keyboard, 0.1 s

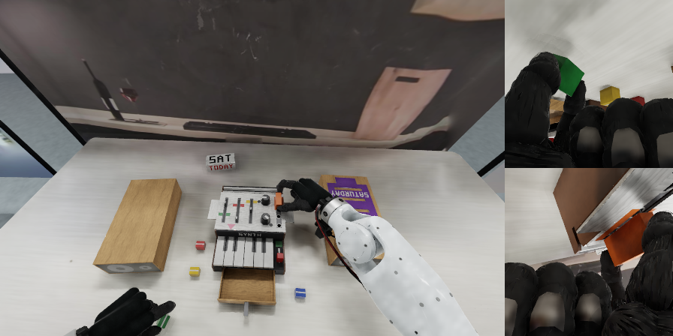R 80 519 341, -84 54 5, -6 0 -100, 39, tips -10 -116 186, -13 -171 185, -4 -125 121, 9 -128 111, 20 -126 100. L -208 583 64, 57 81 -13, 33 -8 94, 20, tips 5 124 184, -1 163 183, 1 124 124, 13 124 111, 23 124 101. Camera 613, -1 74 67, 100 1 0

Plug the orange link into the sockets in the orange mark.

R> x39 L> k3 q2 l6 x20
